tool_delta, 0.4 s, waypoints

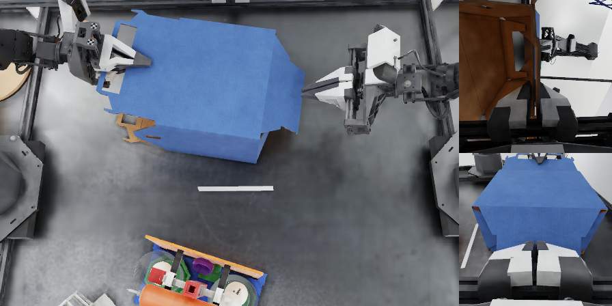R 123 665 323, -91 40 12, 14 0 99, 0. L -167 649 376, 99 14 -7, 14 -99 -1, 2. Camera 781, -2 95 30, 100 2 0

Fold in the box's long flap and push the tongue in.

R500500500499500501500 L496497499500501500498
